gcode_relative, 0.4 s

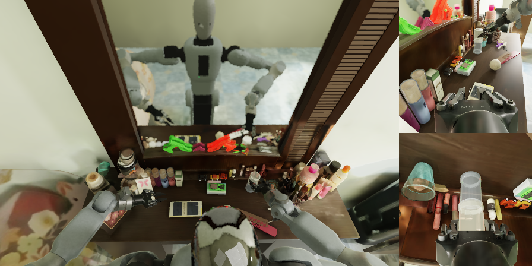R 498 -277 124, 80 18 -58, -23 97 -1, 55. L 376 220 178, 33 -80 -50, -92 -38 0, 25. Camera -99 54 1228, 65 -1 -76, -1 -100 1

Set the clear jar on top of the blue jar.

T1 G91 G1 X0.7 Y0.1 Z-4.2 A0.0 B-0.2 C0.0 S14.2
T2 G91 G1 X0.0 Y0.0 Z0.0 A0.0 B0.0 C0.0 S25.6
